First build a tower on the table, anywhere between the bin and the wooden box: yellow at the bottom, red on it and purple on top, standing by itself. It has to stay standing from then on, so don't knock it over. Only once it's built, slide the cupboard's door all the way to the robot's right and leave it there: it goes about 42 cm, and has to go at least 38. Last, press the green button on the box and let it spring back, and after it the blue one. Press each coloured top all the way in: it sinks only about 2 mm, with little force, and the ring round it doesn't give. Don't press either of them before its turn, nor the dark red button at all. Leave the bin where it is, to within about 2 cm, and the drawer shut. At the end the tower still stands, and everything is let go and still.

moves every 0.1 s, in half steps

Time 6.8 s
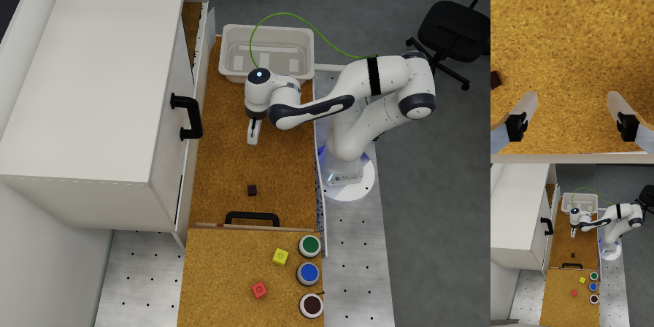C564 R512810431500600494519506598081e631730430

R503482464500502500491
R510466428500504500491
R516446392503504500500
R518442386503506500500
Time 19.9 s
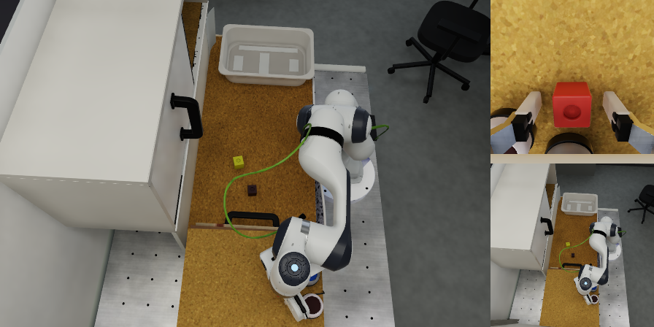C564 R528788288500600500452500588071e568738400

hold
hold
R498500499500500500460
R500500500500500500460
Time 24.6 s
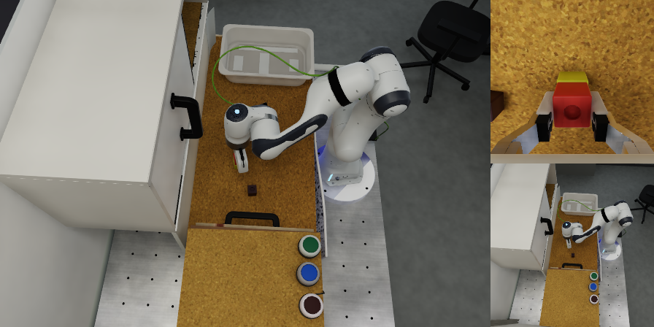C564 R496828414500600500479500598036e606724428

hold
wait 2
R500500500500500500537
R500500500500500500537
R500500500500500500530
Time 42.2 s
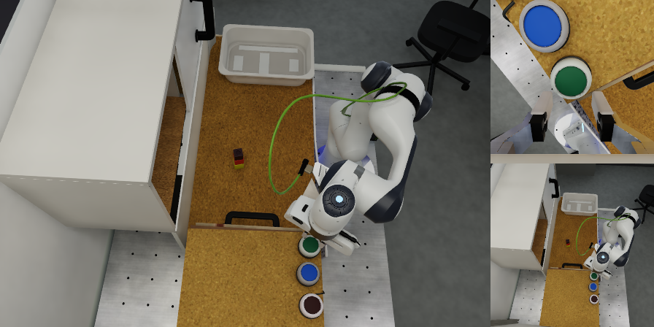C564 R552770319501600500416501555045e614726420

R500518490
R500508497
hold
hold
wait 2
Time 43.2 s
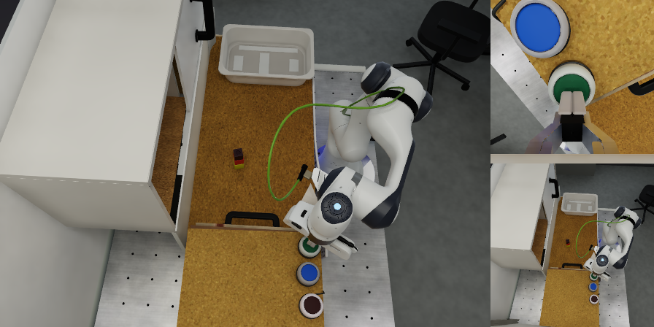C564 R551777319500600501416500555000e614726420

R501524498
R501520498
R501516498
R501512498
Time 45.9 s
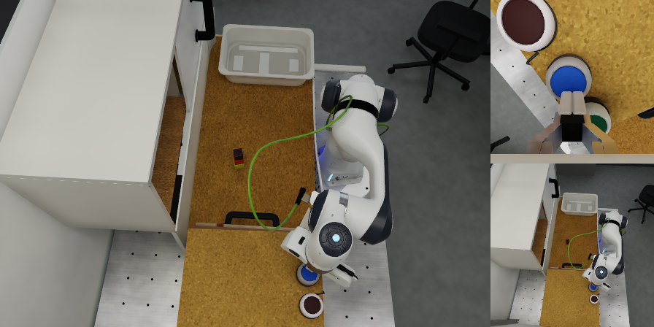C564 R549775300501600500416500554000e585727413

R498532480
R502524491
R500518500
R501516498
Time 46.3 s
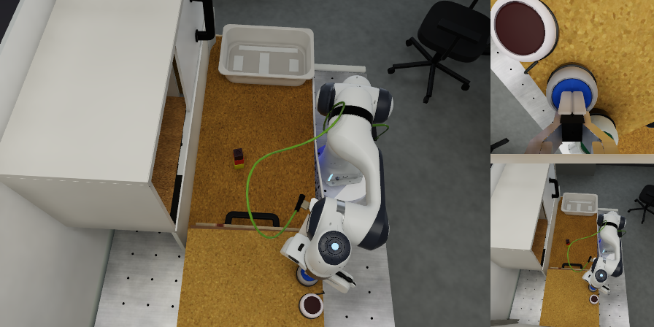C564 R549780298500600501416500555000e582728412

R500512500
R500510500
R502508501
R502508501
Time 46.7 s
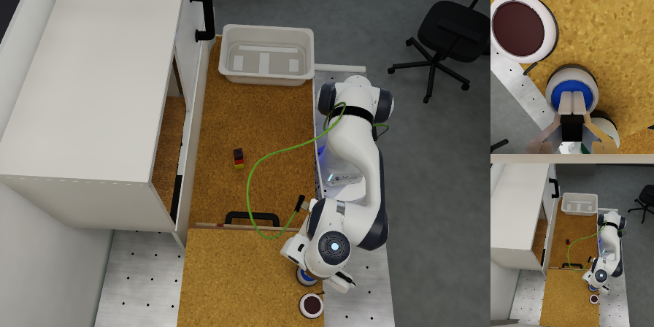C564 R549781298500600500416500555000e583728412

R502508501
R502508501
R502508501
R502508501
R502508501
R502508501
R502508501
R502508501
R502508501
R502508501
R502508501
R502466501500500500540
R502426501500500500540
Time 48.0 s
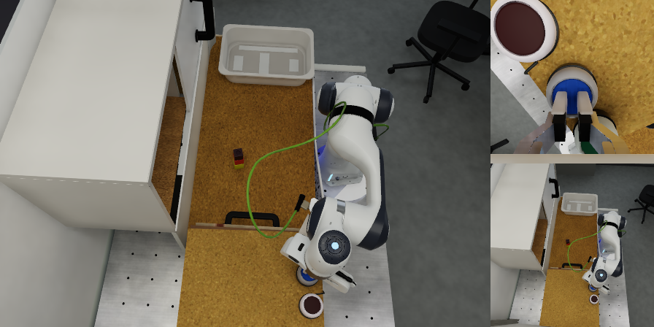C564 R549777298500600500416500555021e582728412

R500398500500500500540
R499408502501502498540
R497456497501502498535
R498486499500500500519
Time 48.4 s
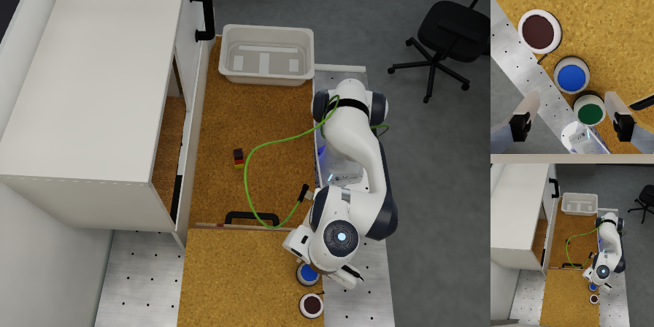C564 R549763298500600500416500555077e578730409

R501502498500500500505
hold
hold
hold
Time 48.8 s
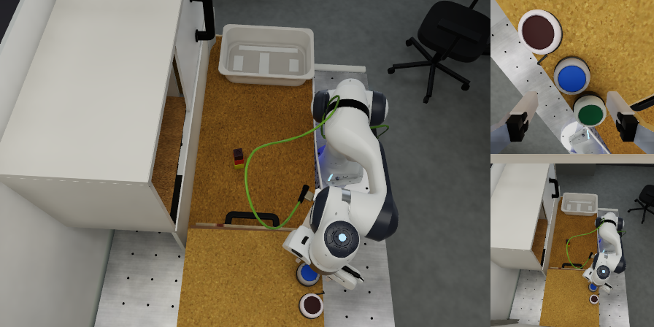C564 R549763298500600500416500555079e579730409

hold
hold
hold
hold
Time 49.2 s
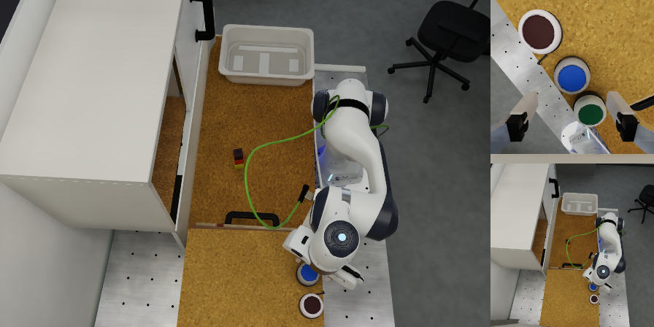C564 R549763298500600500416500555079e578730409

hold
hold
hold
hold
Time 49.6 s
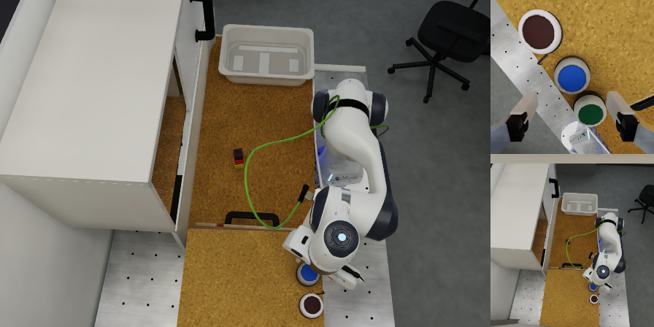C564 R549763298500600500416500555079e578730409

hold
hold
hold
hold
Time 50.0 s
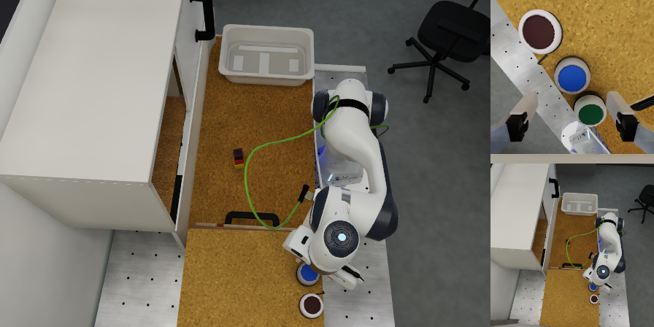C564 R549763298500600500416500555079e578730409

done
